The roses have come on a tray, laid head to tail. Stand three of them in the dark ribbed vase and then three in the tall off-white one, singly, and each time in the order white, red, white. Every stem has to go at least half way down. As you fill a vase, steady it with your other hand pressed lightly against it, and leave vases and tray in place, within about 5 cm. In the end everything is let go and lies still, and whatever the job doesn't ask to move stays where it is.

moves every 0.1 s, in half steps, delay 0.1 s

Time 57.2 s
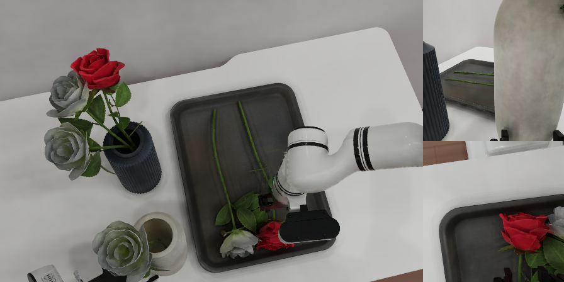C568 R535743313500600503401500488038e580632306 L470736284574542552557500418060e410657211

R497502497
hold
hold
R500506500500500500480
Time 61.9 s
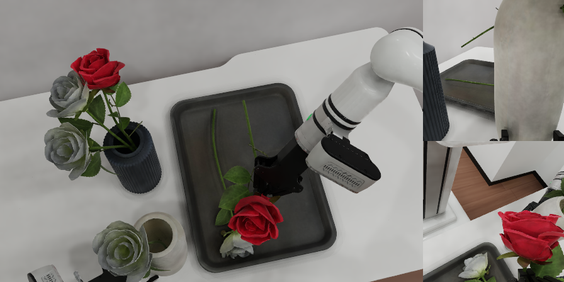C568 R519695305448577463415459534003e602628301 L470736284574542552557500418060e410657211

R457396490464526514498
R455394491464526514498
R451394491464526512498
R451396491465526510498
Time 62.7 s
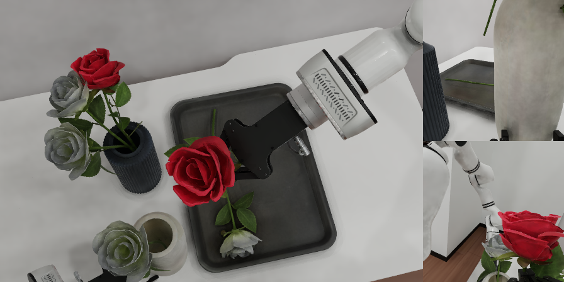C568 R499652301421543457446480582003e603623301 L470736284574542552557500418060e410657211

R435400487468526505498
R433402486470528505498e503452497
R428406483472530506498e503448497
R426418485470530503498
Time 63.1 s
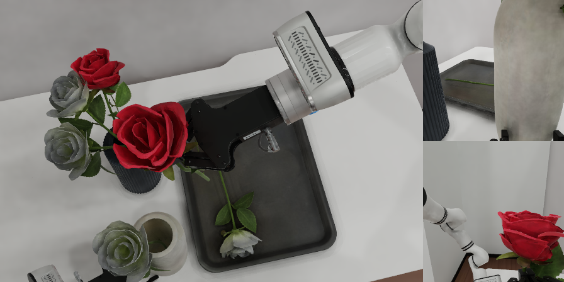C568 R486632300411530467465501594003e604616300 L470736284574542552557500418060e410657211

R430440482474526506498
R438462483477526509498
R456486486484518507498
R472496487490512506498
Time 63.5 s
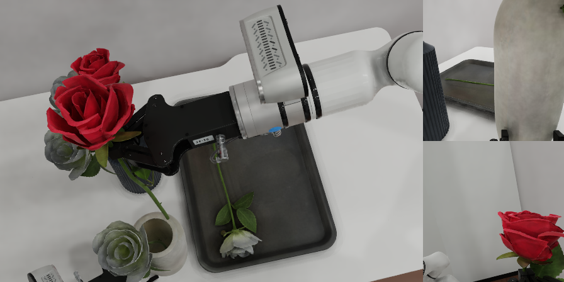C568 R472621297404521480484518597003e603609300 L470736284574542552557500418060e410657211

R485500492495506503498
R496502493
hold
hold
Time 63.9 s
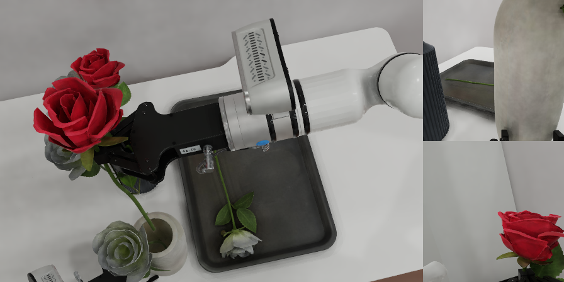C568 R470620296403518484488521597003e603609300 L470736284574542552557500418060e410657211

hold
R503514497
R509528496500500502498
R509546496
R505554495
R506570493498502500498
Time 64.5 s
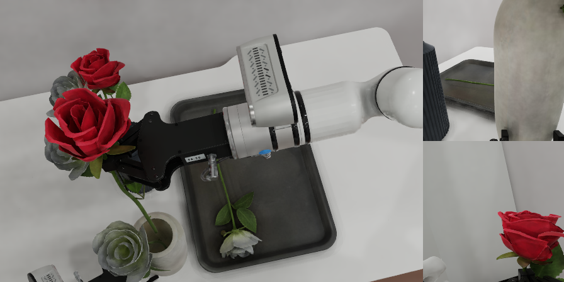C568 R471627296403518484487520597003e604614300 L470736284574542552557500418060e410657211

R506582491498504500498
R506594491498508501498
R506600491498510501498
R506606491496510501498
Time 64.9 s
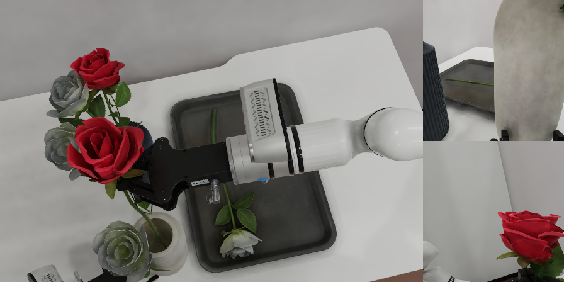C568 R472644295402517488491520598003e606627299 L470736284574542552557500418060e410657211

R504604491496512501498
R505604495496512501498
R507604496498510501498
R506594501496510501498
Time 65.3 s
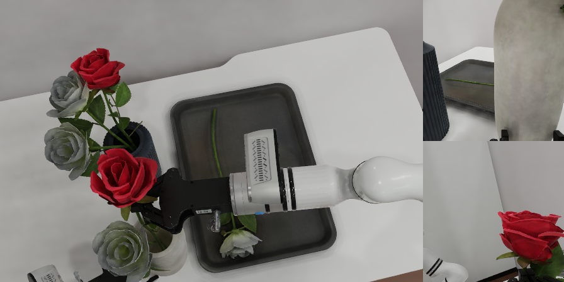C568 R473665294401516495499520598003e607645292 L470736284574542552557500418060e410657211

R504580499496506501498
R504560499
R504546499496504499498e497532470
R502530500e498516483
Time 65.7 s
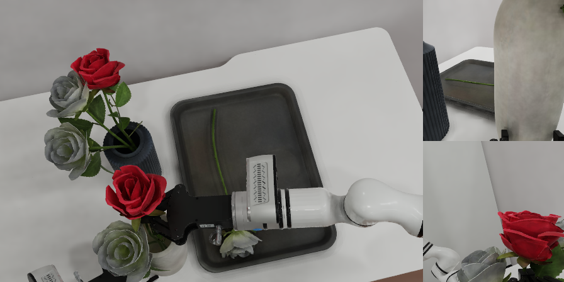C568 R473680293401516499502521598003e607659281 L470736284574542552557500418060e410657211

R502526499
R500512498
hold
hold
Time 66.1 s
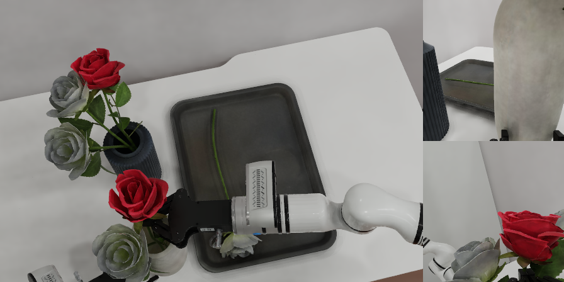C568 R474684293401516500503522598003e606662279 L470736284574542552557500418060e410657211

hold
R502500500500500500536
R504500501500500500536
R502500500502500500527
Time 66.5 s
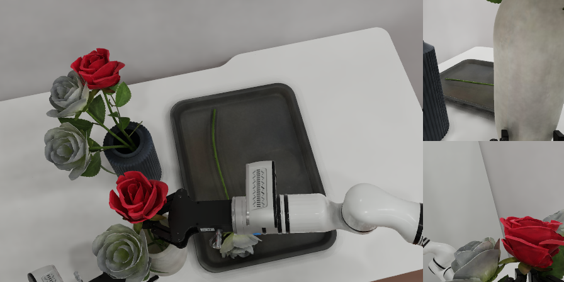C568 R474684293401516500503522598020e606662279 L470736284574542552557500418060e410657211

R502500500500500500509
hold
hold
hold
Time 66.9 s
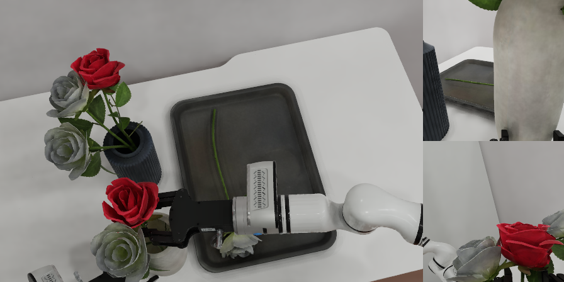C568 R474684293401516500503521598038e607662279 L470736284574542552557500418060e410657211

hold
R522502501502498500500
R545502500
R570518508510490492500
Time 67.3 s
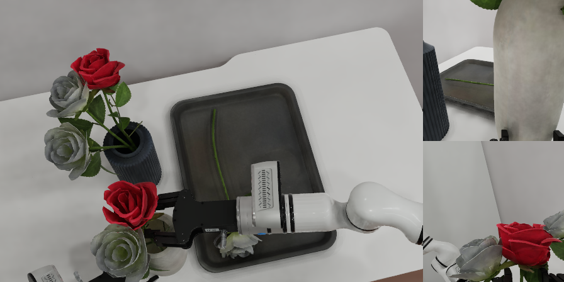C568 R477684293401516499502521598038e608661278 L470736284574542552557500418060e410657211

R584526509519480488500
R576538518527472482500
R562544517530468478500
R543542516532464479500
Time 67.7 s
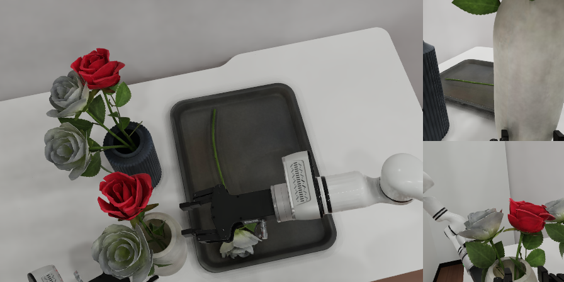C568 R492690294405526486487507599038e614655278 L470736284574542552557500418060e410657211

R538546515532462479500
R529544517534462479500
R525544518534464479500
R522546513534464479500
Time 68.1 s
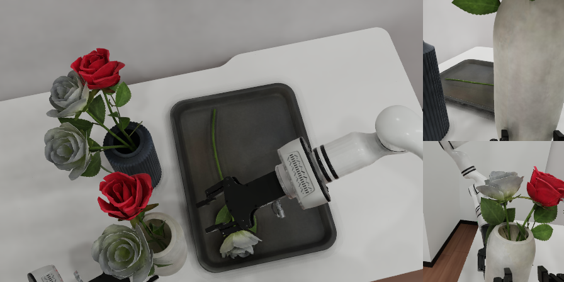C568 R499699297416545470461488591038e608648290 L470736284574542552557500418060e410657211

R522546513534462477500
R519546515534462477500
R517544514534462479500
R518546512532462479500
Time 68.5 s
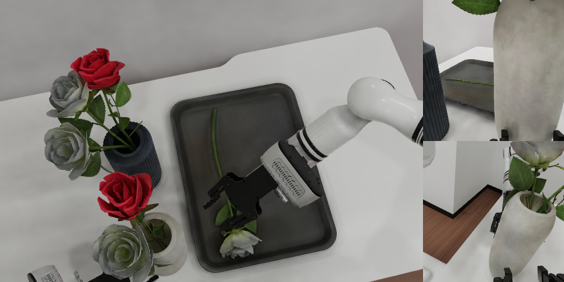C568 R503708300434565463435475572038e598641299 L470736284574542552557500418060e410657211

R515546514532464479500
R513546513532462479500
R514546511534462477500
R513546513534462477500
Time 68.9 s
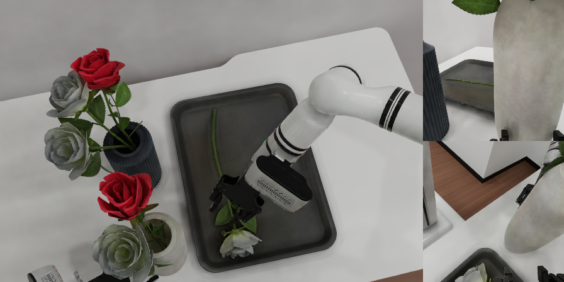C568 R507718303455583466415473546038e587636304 L470736284574542552557500418060e410657211

R511546513534460479500
R511546513534462479500
R511548513534462479500
R510548511531460481500
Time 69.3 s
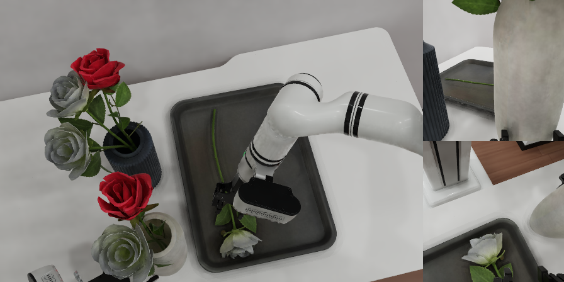C568 R510728307477595479403480516038e576632307 L470736284574542552557500418060e410657211

R510550511532460479500
R506546508529466482500
R501542502524470485500
R501534502517478490500
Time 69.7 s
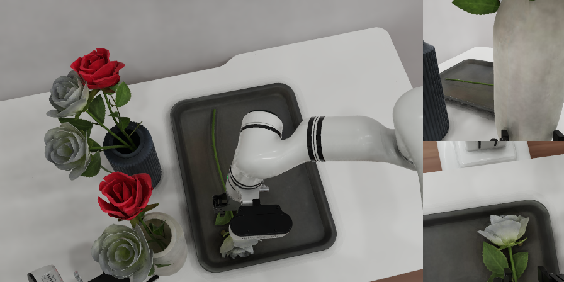C568 R512737309494600496401494488038e565632306 L470736284574542552557500418060e410657211

R500524500512484493500
R500512502507492496500
R498504500e499512498
Re504512499
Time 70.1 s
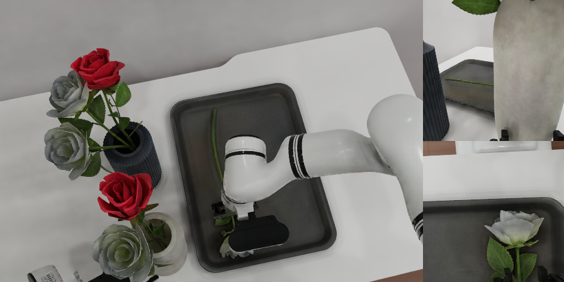C568 R513741309499600503402500479038e560633305 L470736284574542552557500418060e410657211

hold
hold
hold
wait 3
R500506500500500500480
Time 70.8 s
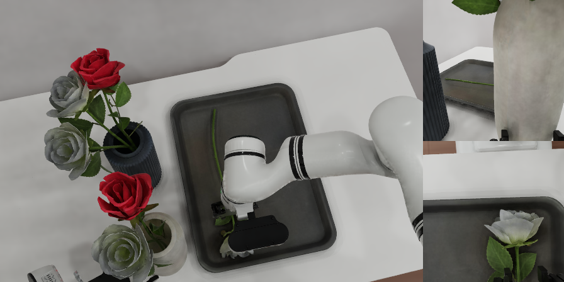C568 R512741309499600503402500478038e560635305 L470736284574542552557500418060e410657211

R500512502500500500480
R500516502500500500487
R500516502
R500514502e506526493
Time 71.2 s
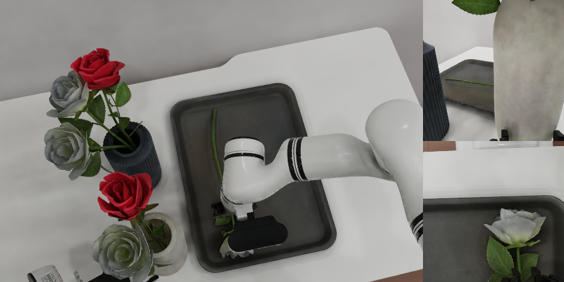C568 R512744310499600503402500478019e560636304 L470736284574542552557500418060e410657211

R500510502e508524494
R500510498
R500512500
R500514502
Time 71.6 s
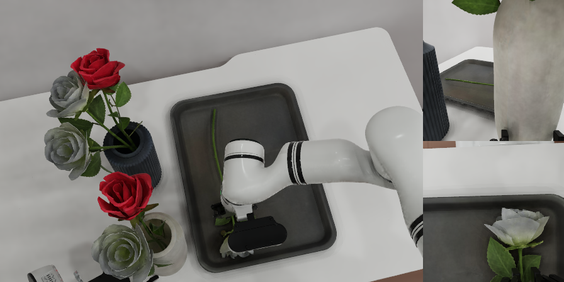C568 R513746310499600503402500478019e561640303 L470736284574542552557500418060e410657211

R500516502
R500516500
R500510500
R500510500
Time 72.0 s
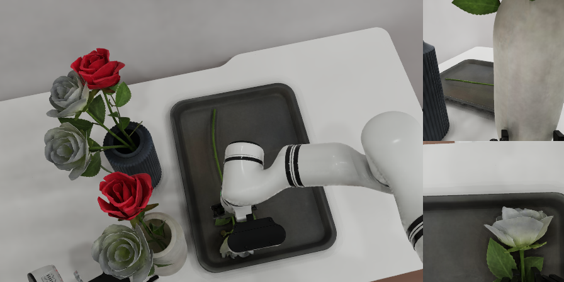C568 R512749310499600503402500478019e560642302 L470736284574542552557500418060e410657211

R500512502e502520492
R500516500e502522492
R499516498
R498514500
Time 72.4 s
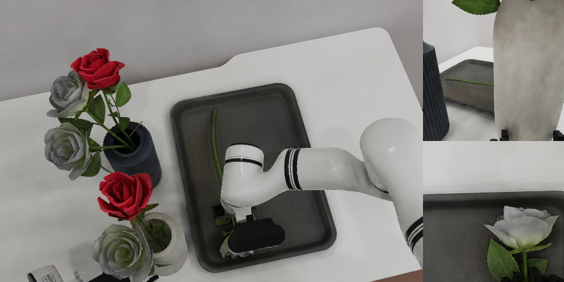C568 R513752310499600503402500478019e560645301 L470736284574542552557500418060e410657211

R500510500
R500504500
hold
hold
